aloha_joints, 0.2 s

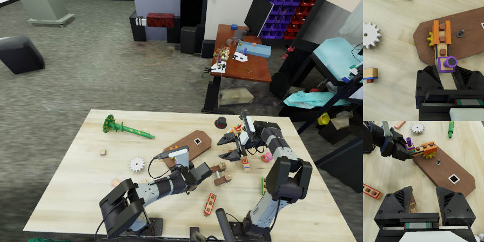R joints -7 107 89 -84 -59 -105, 331 -123 164, -1 87 -50, 100 1 0, 58. L joints -56 85 52 -42 -44 -70, 270 81 85, 67 24 -70, 35 -94 2, 31. Camera -58 76 865, 63 1 -78, 4 -100 2
[-0.978, 1.489, 0.904, -0.730, -0.759, -1.228, 0.33, -0.125, 1.875, 1.547, -1.470, -1.029, -1.839, 0.62]

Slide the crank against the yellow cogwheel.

[-0.947, 1.488, 0.892, -0.664, -0.746, -1.162, 0.00, -0.125, 1.875, 1.547, -1.470, -1.029, -1.839, 0.62]
